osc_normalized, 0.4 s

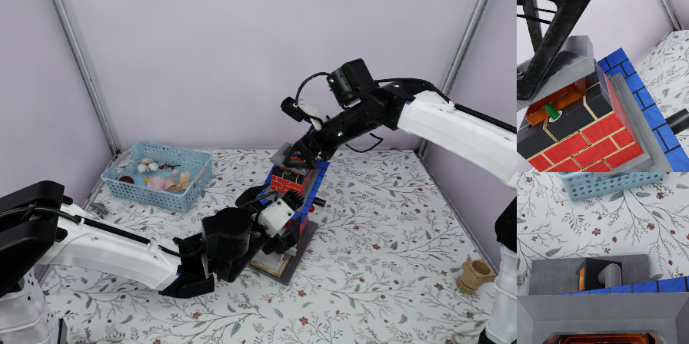R 365 -60 276, 28 66 -70, 88 -47 -8, 84. L 256 -19 224, 83 -55 -6, -49 -69 -53, 93. Camera -184 17 678, 77 1 -64, 1 -100 -1

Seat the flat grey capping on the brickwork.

[-0.010, -0.005, -0.069, -0.016, 0.016, 0.003, -0.52, 0.000, 0.000, 0.000, 0.000, 0.000, 0.000, -1.00]
